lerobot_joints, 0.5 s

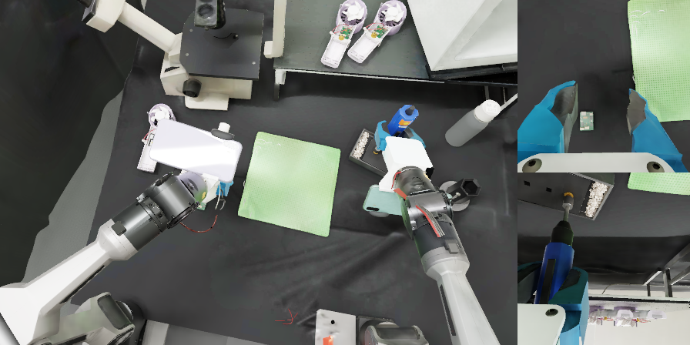R joints 7 75 -47 -17 21 -24, 435 -285 142, 74 -3 -67, 3 100 -2, 31. L joints -39 81 -67 19 59 101, 313 98 90, 44 -10 -89, -22 -98 1, 46. Camera 58 -14 881, 33 2 -94, 7 -100 0
{"right_j1.pos": 7.2, "right_j2.pos": 75.4, "right_j3.pos": -47.0, "right_j4.pos": -16.8, "right_j5.pos": 21.2, "right_j6.pos": -24.4, "right_grip.pos": 25, "left_j1.pos": -39.3, "left_j2.pos": 81.0, "left_j3.pos": -67.0, "left_j4.pos": 18.8, "left_j5.pos": 59.4, "left_j6.pos": 100.7, "left_grip.pos": 36}

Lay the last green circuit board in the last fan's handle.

{"right_j1.pos": 7.2, "right_j2.pos": 75.4, "right_j3.pos": -47.0, "right_j4.pos": -16.8, "right_j5.pos": 21.2, "right_j6.pos": -24.4, "right_grip.pos": 0, "left_j1.pos": -36.3, "left_j2.pos": 78.7, "left_j3.pos": -60.2, "left_j4.pos": 15.1, "left_j5.pos": 60.1, "left_j6.pos": 104.1, "left_grip.pos": 36}
